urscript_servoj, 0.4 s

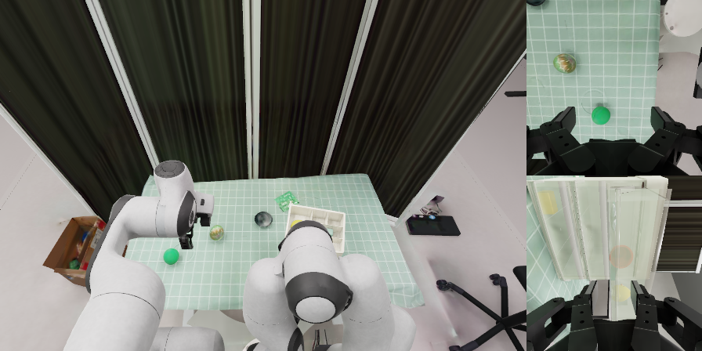R joints 43 30 45 -158 -61 72 56, 189 -122 142, 84 -54 -1, 0 -1 100, 38. L joints 1 -41 0 -153 1 113 45, 335 256 318, 2 2 -100, -100 -1 -2, 85. Camera -112 49 1133, 65 -3 -76, -1 -100 2
servoj([0.7483, 0.5316, 0.7868, -2.7590, -1.0729, 1.2519, 0.9709]) # right
rq_move(141) # right
servoj([0.0141, -0.7221, -0.0046, -2.6770, 0.0134, 1.9806, 0.7831]) # left
rq_move(0) # left

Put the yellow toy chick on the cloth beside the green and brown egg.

servoj([0.5270, 0.2042, 1.0139, -2.8002, -0.7720, 1.3767, 0.6478]) # right
